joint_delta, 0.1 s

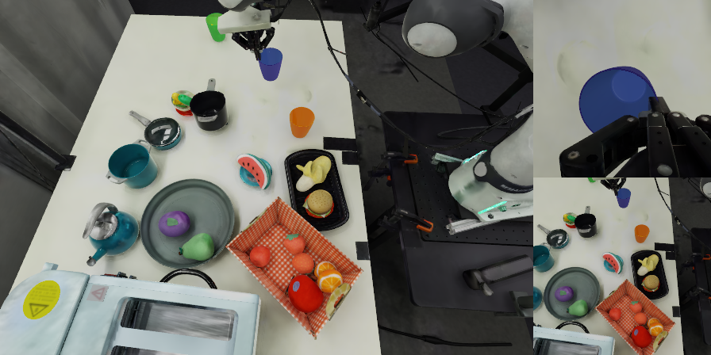R joints -14 54 -27 -64 17 105 55, 613 -384 157, -18 1 -98, 98 -6 -18, 3. Camera 551 340 746, 2 -45 -89, -100 -5 0

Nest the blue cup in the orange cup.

R514472496459497516497497
